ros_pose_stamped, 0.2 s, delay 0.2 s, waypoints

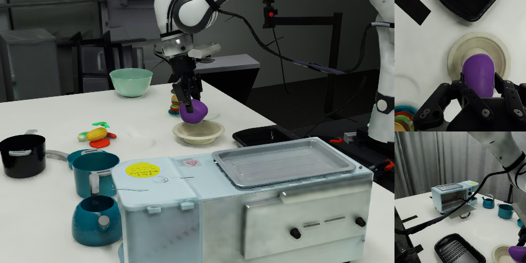R 517 -309 96, -15 24 -96, 82 58 2, 54. Camera 1199 965 578, -45 -82 -36, -88 48 0
pose: {position: {x: 0.5171, y: -0.3094, z: 0.0959}, orientation: {x: -0.454, y: -0.879, z: -0.074, w: 0.125}}
gripper: {position: 0.0538}

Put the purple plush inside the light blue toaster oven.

pose: {position: {x: 0.5346, y: -0.3025, z: 0.1765}, orientation: {x: -0.487, y: -0.853, z: -0.106, w: 0.152}}
gripper: {position: 0.0135}
